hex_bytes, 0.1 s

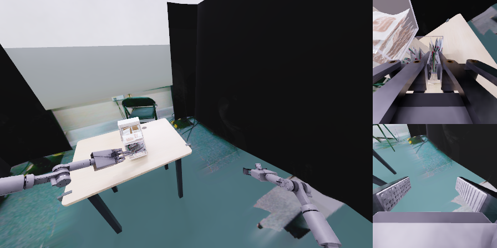R 429 738 562, 0 66 75, 100 -1 1, 81. L -381 604 591, 59 41 70, 46 54 -71, 8. Base. Camera 705, -1 54 84, 100 1 0

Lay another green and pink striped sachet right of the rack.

8008008008008008000007F780B80A800800800DCF800800800
